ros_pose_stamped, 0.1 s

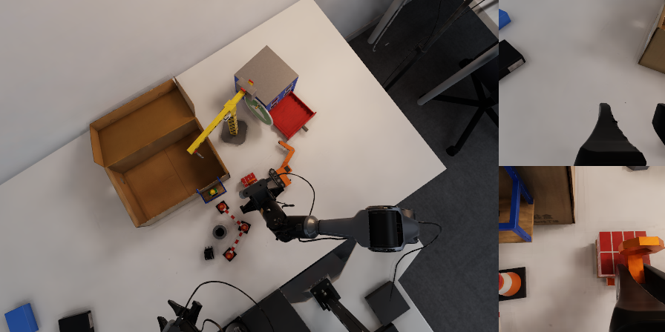R 342 -4 52, 62 -4 -79, -7 -100 0, 12. L 190 373 208, 71 33 -62, 40 -91 -2, 40. Camera 270 65 1088, 13 -9 -99, -56 -83 0
right_pose: {position: {x: 0.3415, y: -0.0037, z: 0.0516}, orientation: {x: 0.945, y: -0.032, z: 0.327, w: 0.011}}
right_gripper: {position: 0.0119}
left_pose: {position: {x: 0.1898, y: 0.3734, z: 0.2077}, orientation: {x: -0.883, y: -0.182, z: -0.422, w: 0.098}}
left_gripper: {position: 0.0397}

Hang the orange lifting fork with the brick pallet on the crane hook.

right_pose: {position: {x: 0.3367, y: -0.0072, z: 0.0753}, orientation: {x: 0.943, y: -0.032, z: 0.330, w: 0.010}}
right_gripper: {position: 0.0000}
left_pose: {position: {x: 0.1896, y: 0.3735, z: 0.2078}, orientation: {x: -0.882, y: -0.182, z: -0.423, w: 0.098}}
left_gripper: {position: 0.0403}
